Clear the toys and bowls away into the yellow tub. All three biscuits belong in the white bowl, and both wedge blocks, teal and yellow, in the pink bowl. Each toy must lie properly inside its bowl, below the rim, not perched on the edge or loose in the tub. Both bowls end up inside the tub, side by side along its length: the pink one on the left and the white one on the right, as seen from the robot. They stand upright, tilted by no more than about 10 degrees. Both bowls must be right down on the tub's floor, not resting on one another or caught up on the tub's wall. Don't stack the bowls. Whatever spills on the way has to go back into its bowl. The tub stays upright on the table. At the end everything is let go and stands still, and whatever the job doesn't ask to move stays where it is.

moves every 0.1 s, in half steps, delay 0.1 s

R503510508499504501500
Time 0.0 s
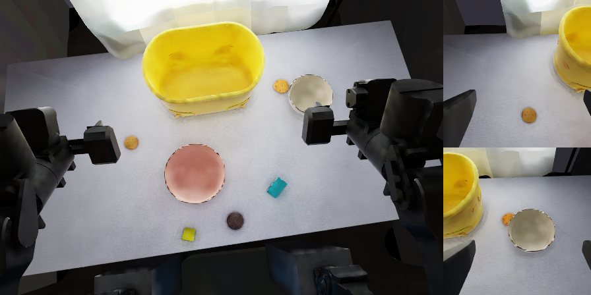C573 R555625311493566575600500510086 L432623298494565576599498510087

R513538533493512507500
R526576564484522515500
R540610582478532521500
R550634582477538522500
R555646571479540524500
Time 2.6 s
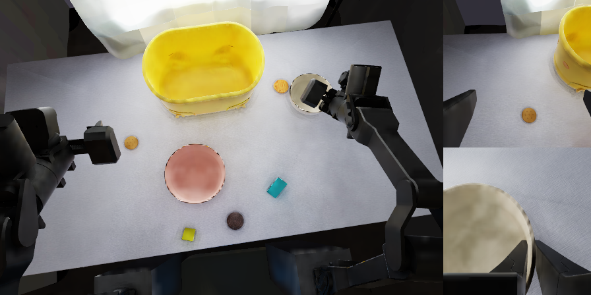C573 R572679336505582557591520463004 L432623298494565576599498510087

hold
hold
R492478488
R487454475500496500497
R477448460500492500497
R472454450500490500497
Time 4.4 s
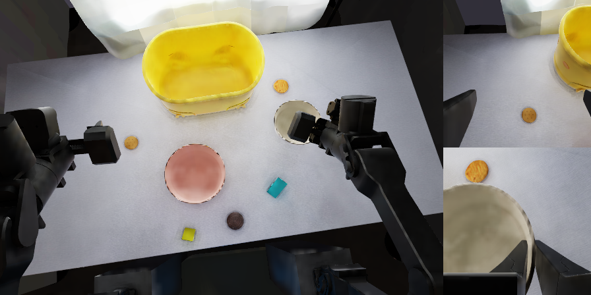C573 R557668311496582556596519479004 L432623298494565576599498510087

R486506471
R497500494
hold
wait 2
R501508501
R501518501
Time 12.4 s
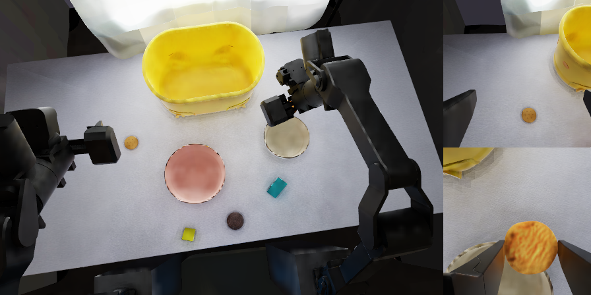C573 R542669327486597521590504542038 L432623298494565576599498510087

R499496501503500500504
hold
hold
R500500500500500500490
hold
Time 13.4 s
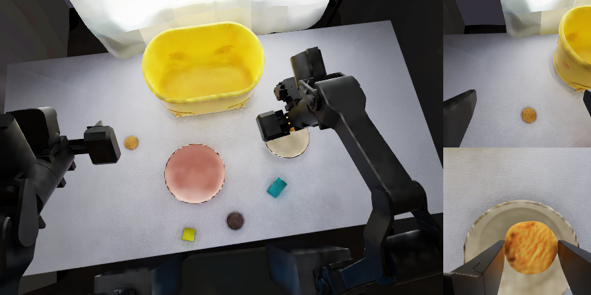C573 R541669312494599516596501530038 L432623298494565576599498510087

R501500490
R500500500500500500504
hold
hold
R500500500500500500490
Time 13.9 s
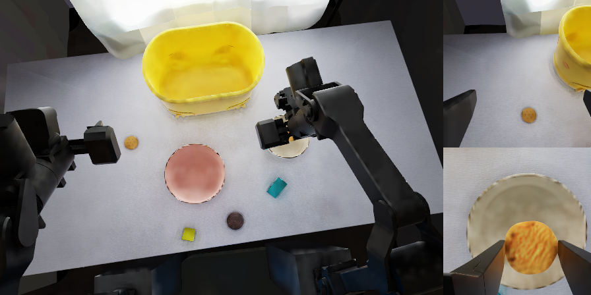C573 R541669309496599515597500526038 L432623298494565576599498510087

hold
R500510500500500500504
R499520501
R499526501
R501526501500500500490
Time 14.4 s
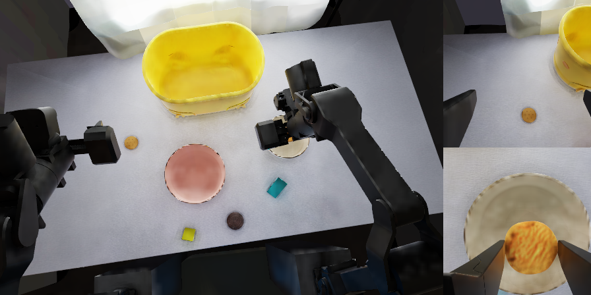C573 R541671309496599515597500526038 L432623298494565576599498510087

R500526500
R500526500
R500526500500500500504
R500526500
R499524501
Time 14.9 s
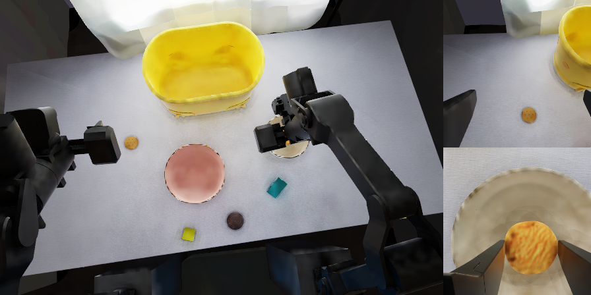C573 R541678309496599515597500526038 L432623298494565576599498510087

R500524500
R500522500500500500490
R500520500
R500518500499500499504
R501516499
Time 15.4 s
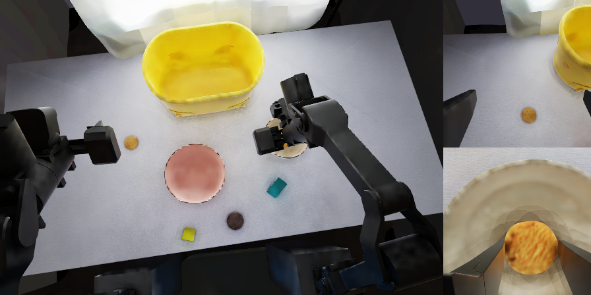C573 R541683309496599515597500526038 L432623298494565576599498510087

R501510499500500500515
R500504500500500500514
R500502500500500500509
hold
hold
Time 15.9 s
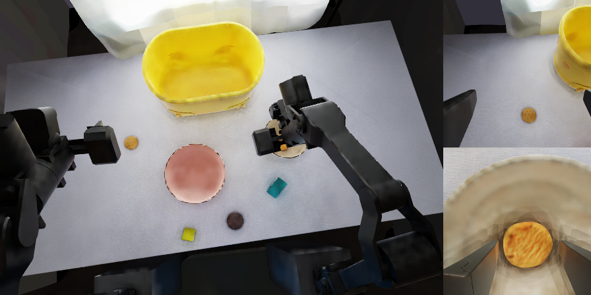C573 R541685309496599515597500526050 L432623298494565576599498510087

hold
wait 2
R500470497
R500440497
R500418500500500500512
R500418500500500500512
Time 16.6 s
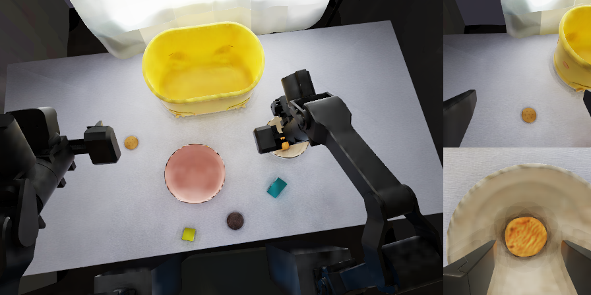C573 R541679309496599515597500526052 L432623298494565576599498510087

R500450500501500501505
R501484499
hold
hold
hold
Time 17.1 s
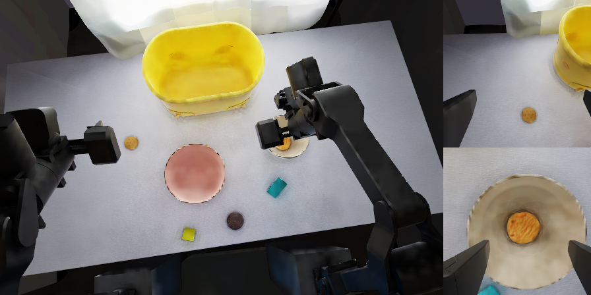C573 R541669309496599515597500526063 L432623298494565576599498510087

hold
R490500493500496500500
R466506475500488500500
R432510450500476500500
R410516421500464500500
R400520396500456500500
R403526378501450499500
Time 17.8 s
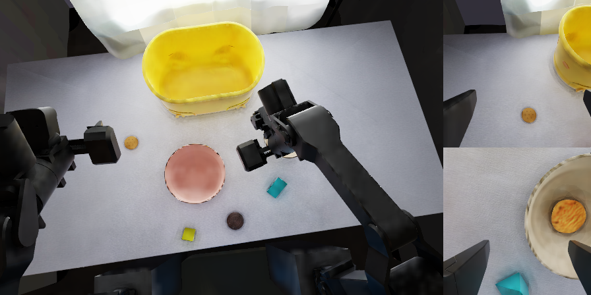C573 R527671297493599514590500545063 L432623298494565576599498510087

R412528367501448501500
R431532362501448501500
R452530371501454501500
R470528390500460500500
R484522416500468500500
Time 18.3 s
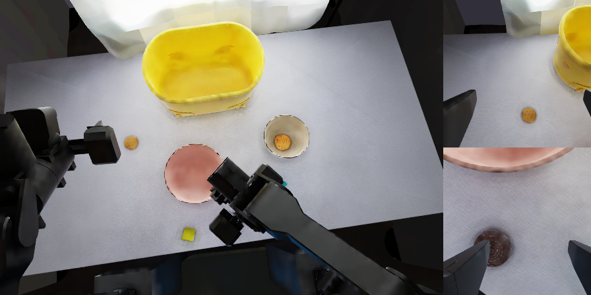C573 R511677267488599511565500576063 L432623298494565576599498510087

R493514451500482500500
R499506480500492500500
hold
hold
hold
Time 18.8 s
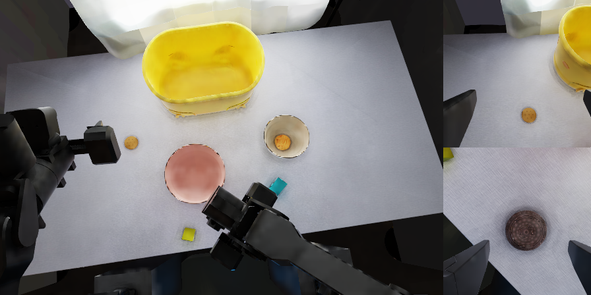C573 R509680256486599509553500585063 L432623298494565576599498510087

hold
R497510500
R496518502
R499524501
R499524501
R499524501
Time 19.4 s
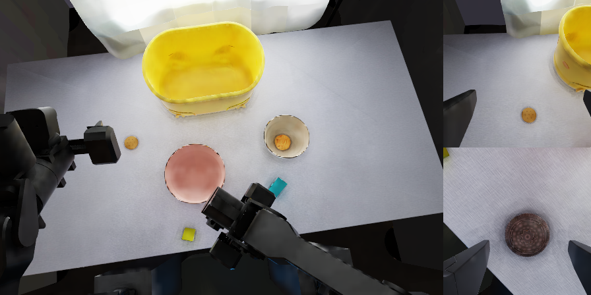C573 R509684256486599509553500585063 L432623298494565576599498510087

R499524501
R499520501
R497518500
R497514500
R499512501
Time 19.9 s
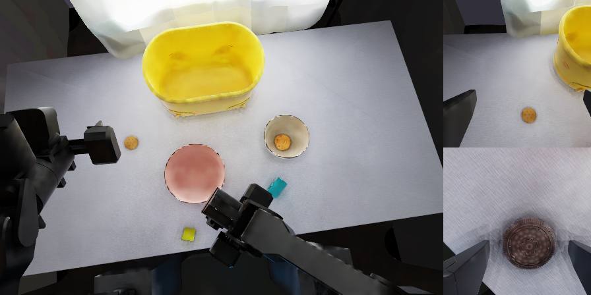C573 R508688256486599509553500585063 L432623298494565576599498510087

R499506501501500501469
R500502500501500501469
R500502500500500500482
R499500499500500500494
R500500500500500500494
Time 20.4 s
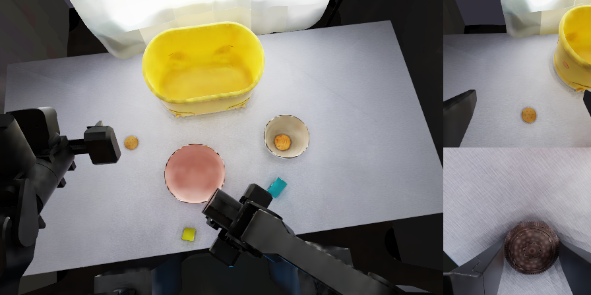C573 R508690256485598510553499585039 L432623298494565576599498510087

R500500500500500500494
R505480507499504499504
R511460512499506499500
R523446537500514500500
R538446556500522500500
R542444567501526501500
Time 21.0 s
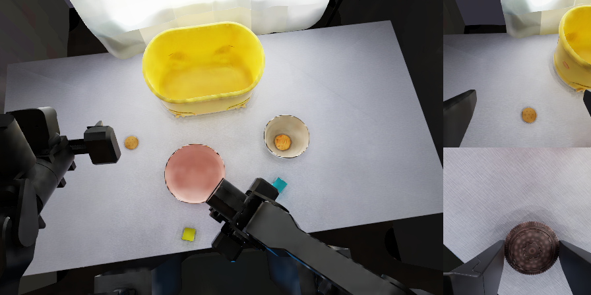C573 R512682261487599510559500581039 L432623298494565576599498510087

R543444566501526501500
R535452556501522501500
R529460548501520501500
R515478525500510500500
R506492508
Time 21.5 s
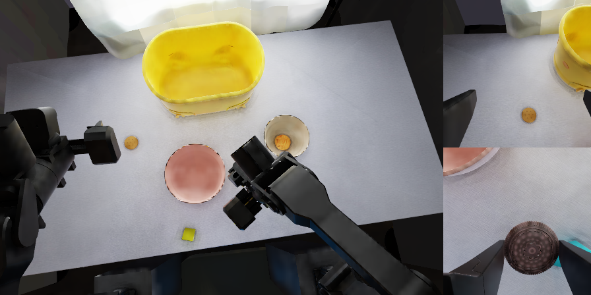C573 R520671275488598513573500568039 L432623298494565576599498510087

hold
hold
hold
R504496517500506500500
R520494556500522500500
R544490604501540501500
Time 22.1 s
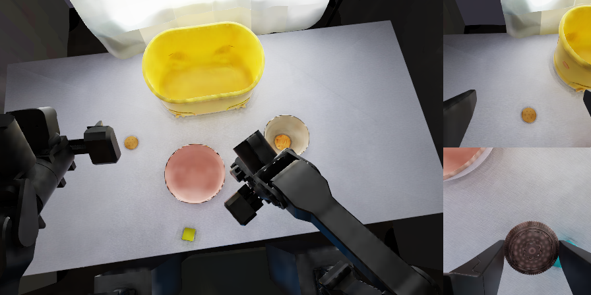C573 R521671278489599513576500565039 L432623298494565576599498510087

R572494635503552500500
R592498637501556499500
R595502615500548500500
R568502574500532500500
R530502530500514500500
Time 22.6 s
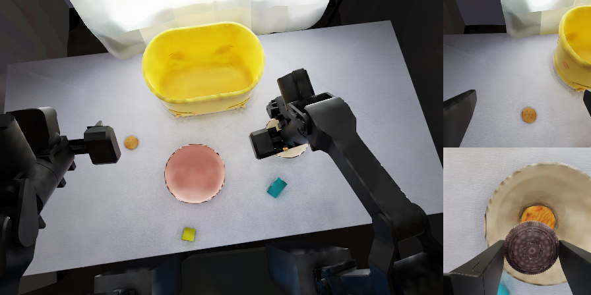C573 R537670305495598517595499532039 L432623298494565576599498510087

R503498506
hold
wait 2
R501510501
R501520501
R500526500
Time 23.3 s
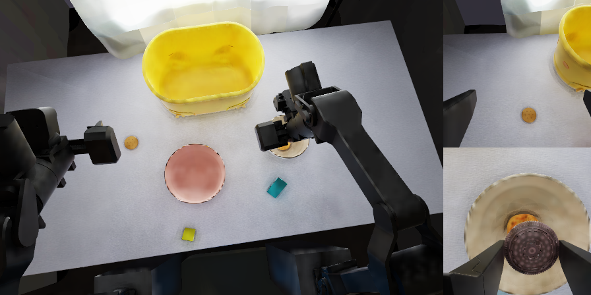C573 R541672309496598517596499527039 L432623298494565576599498510087

R499526501
R499524501
R499524501
R500524500
R500524500
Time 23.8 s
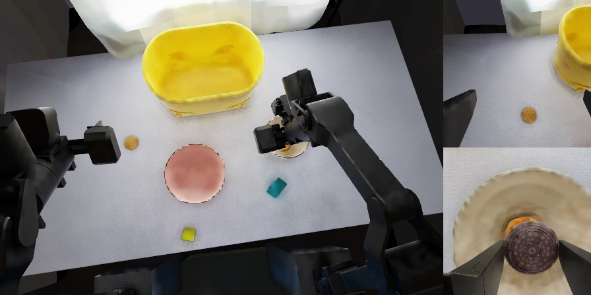C573 R541678309496598517596499527039 L432623298494565576599498510087

R500522500
R500520500
R500516500
R500514503
R500508500500500500515
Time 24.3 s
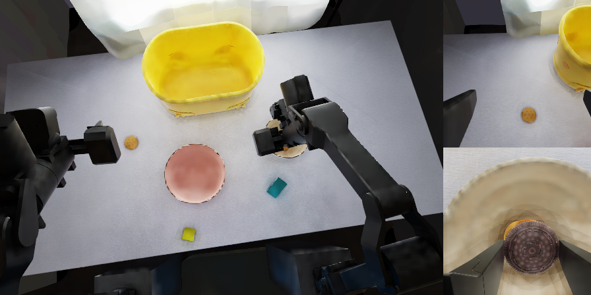C573 R541683309496598517596499527039 L432623298494565576599498510087

R500504500500500500515
R500500500500498500510
hold
hold
hold
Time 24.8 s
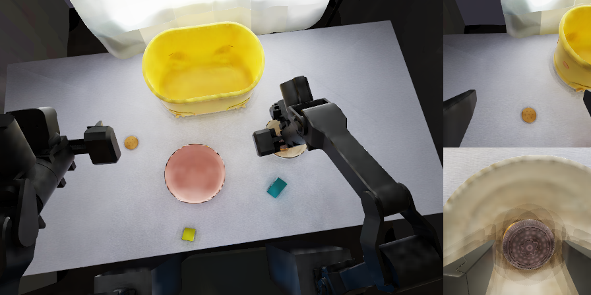C573 R541684309496599517596499527053 L432623298494565576599498510087

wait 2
R499472499
R500442497
R526420504503508500500
R551418506503516500500
R576424512503524500493
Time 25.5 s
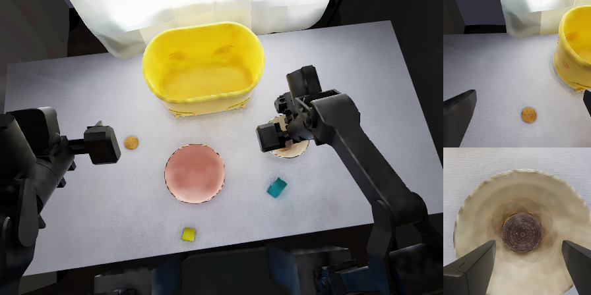C573 R544672309496598517597499524053 L432623298494565576599498510087

R587432511501526499493
R591436512503526500495
R590436514503526500500
R588434512503526500495
R588434512504526498500
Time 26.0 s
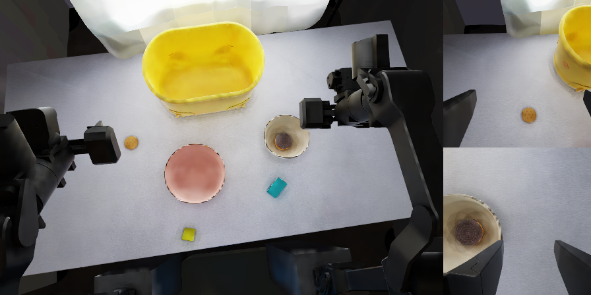C573 R565655313501598520600499501040 L432623298494565576599498510087

R588436512506526500495
R588438512504526501500
R578444512503524500500
R567452509503520500500
R536474505503512500500
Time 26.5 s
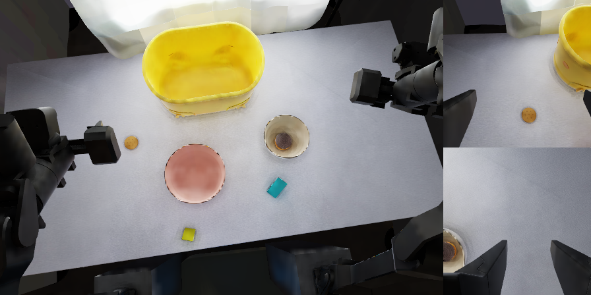C573 R586639317506597523598499480034 L432623298494565576599498510087

R513492501
hold
hold
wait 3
L500512506496500499500
L503542521484502499500
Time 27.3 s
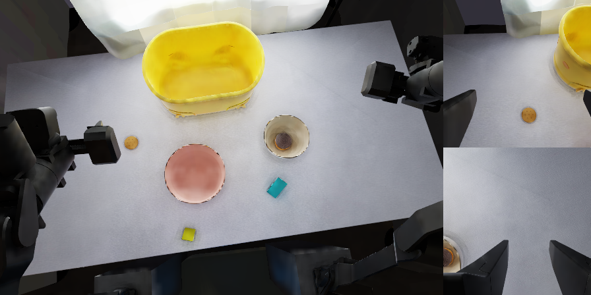C573 R589637317507597524597499476033 L432624298494565576599498510087

L503582538469502499500
L507622546455504497500
L511646545447504496500
L513662533445504496500
L514660521446504497500
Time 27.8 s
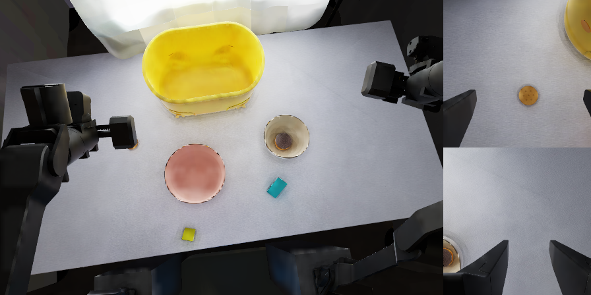C573 R589637317507597524597499476033 L433651307498587550600498508087

L512644508450504498500
L510614498462502498500
L507572495476502500500
L504528498490502499500
L501504501
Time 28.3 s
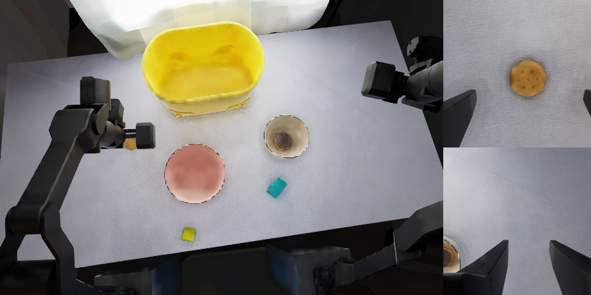C573 R589637317507597524597499476033 L436679307500598518600499506087

hold
hold
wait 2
L500512503500500500485
L500522506500500500485
L500528506500500500485
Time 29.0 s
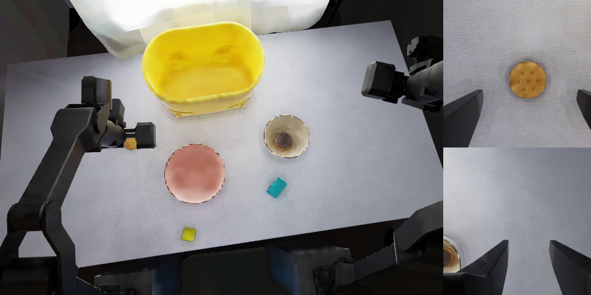C573 R589637317507597524597499476033 L436680308500598518600499506076

L500528506501500501494
L500528506501500501493
L500526506
L500520503
L499514501
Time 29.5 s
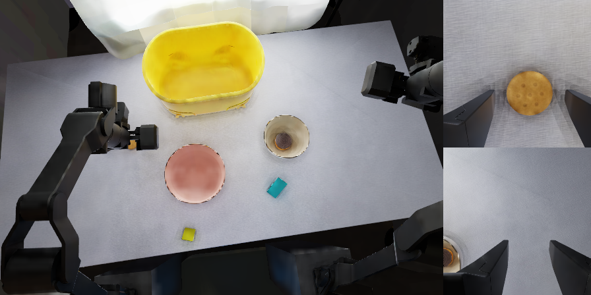C573 R589637317507597524597499476033 L436687309500598519600499506057

L500506500500500500469
L500504500500500500469
L503502500499500499482
L501504499499500499494
L503504500500500500494
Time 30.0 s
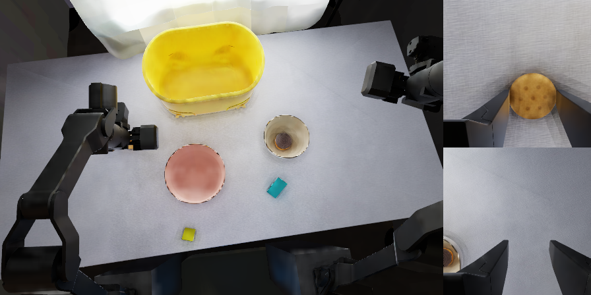C573 R589637317507597524597499476033 L436688310499598519600500506033

L503502500500500500494
L513482498500502500504
L523458499500506500500
L552444499504512498500
L571442499507516498500
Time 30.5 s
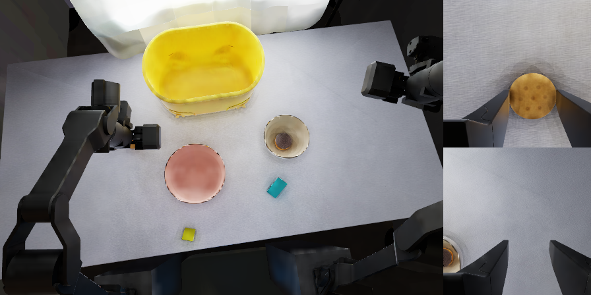C573 R589637317507597524597499476033 L439683309500598519600499503033

L585442498507518498500
L584442500506518500500
L584440500506518500500
L585440501507520498500
L572446501507516498500
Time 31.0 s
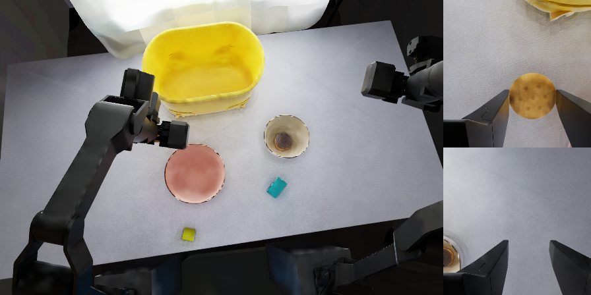C573 R589637317507597524597499476033 L460669309505597524599498487033

L561456501506512500500
L533476500503506500500
L510492501
hold
hold
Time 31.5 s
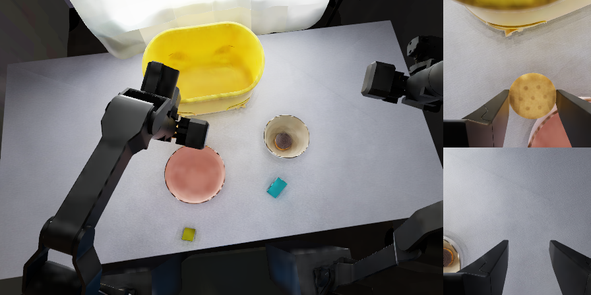C573 R589637317507597524597499476033 L470662310507596526598498480033

hold
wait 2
L517500505503504500500
L565498521506516500500
L628498537511532497500
L685504540514544494500
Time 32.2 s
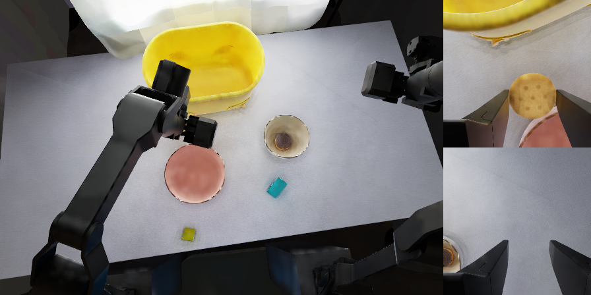C573 R589637317507597524597499476033 L478662312509596528596499473033

L722508523515550492500
L735512496517550491500
L721516473517546491500
L679518462512538492500
L610510470507524495500
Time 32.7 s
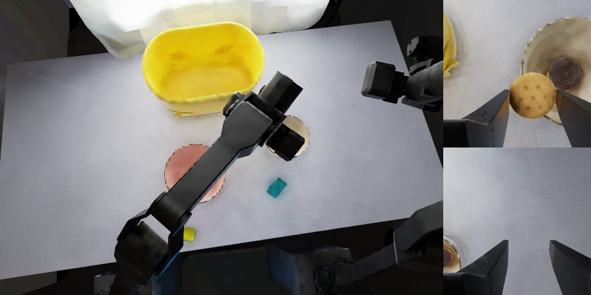C573 R589637317507597524597499476033 L531666312528590533578499437033

L542504489503510497500
L507500501
hold
hold
hold
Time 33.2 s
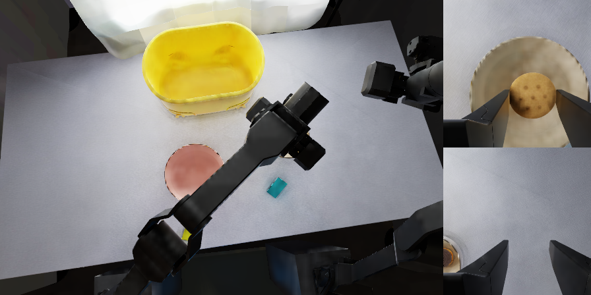C573 R589637317507597524597499476033 L541667310532589532573499431033

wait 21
L501508499
L503520500
L501526501
L501526501
L500526500
L500526500
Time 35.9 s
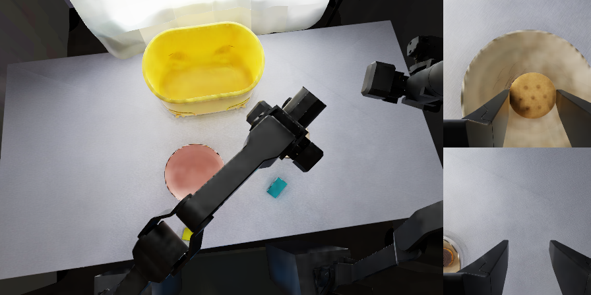C573 R589637317507597524597499476033 L541672310532589532573498431033

L501524501
L501520501
L500518500
L500516500
L500510500499500501515
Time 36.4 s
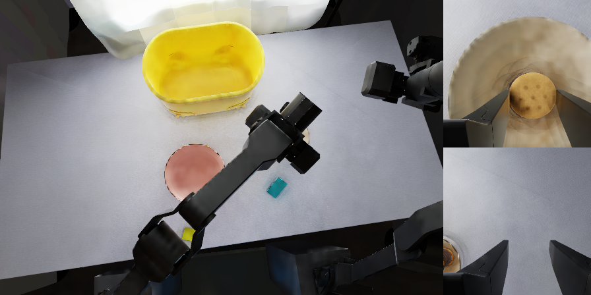C573 R589637317507597524597499476033 L541677310532589532573498431033

L503502500499500501515
L501498501500500500509
hold
hold
hold
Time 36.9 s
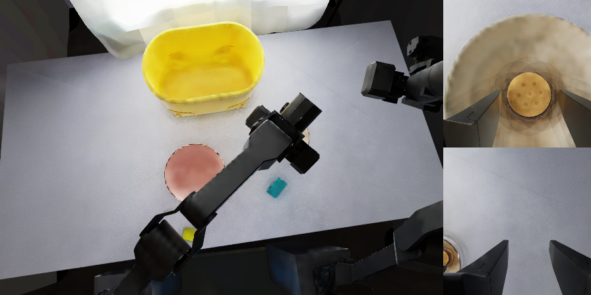C573 R589637317507597524597499476033 L541678310532589532573498431046

hold
L499470499
L497442497
L493424466492496503500
L488424435485494505500
L489438428483492507506
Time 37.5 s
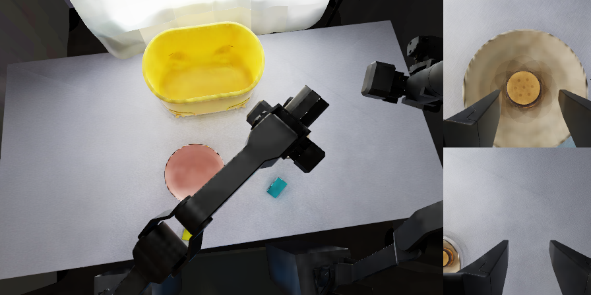C573 R589637317507597524597499476033 L540667306530591529573497432046

L491452435486494506506
L494474465490496505500
L497492489
hold
hold
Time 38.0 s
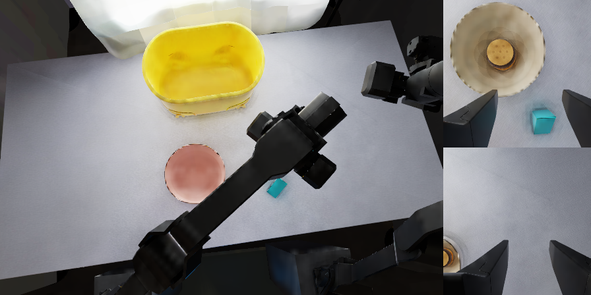C573 R589637317507597524597499476033 L539658296526594522576494436052

hold
hold
L498540466486498512500
L486602399462490536500
L480614379457488545500
L485564430476492527500
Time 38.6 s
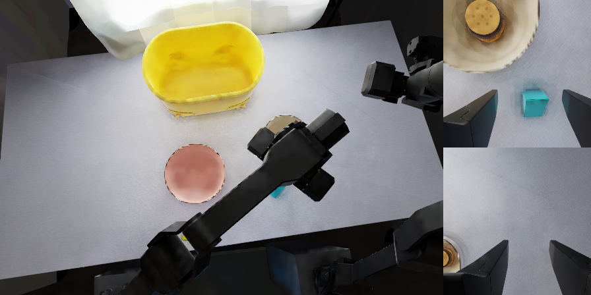C573 R589637317507597524597499476033 L537670284511599509579496439052

L495512485495498506500
L499496504
hold
hold
hold
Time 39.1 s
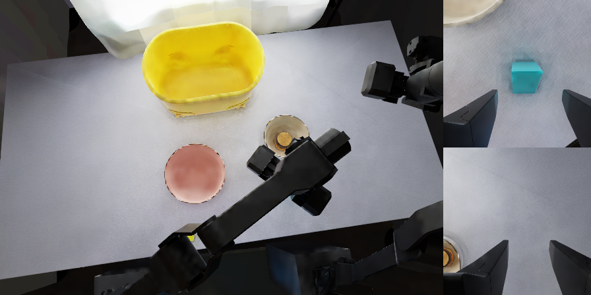C573 R589637317507597524597499476033 L536674279504600502581498441052

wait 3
L500510500499500501500
L500522503497500503500
L500528503497500503500
L500530500497500503500
L501528499
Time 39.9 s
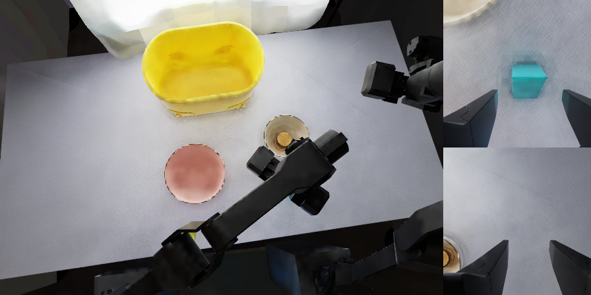C573 R589637317507597524597499476033 L536678279502600501581499441052

L500528500
L501526501
L501526501
L501524499
L499520501
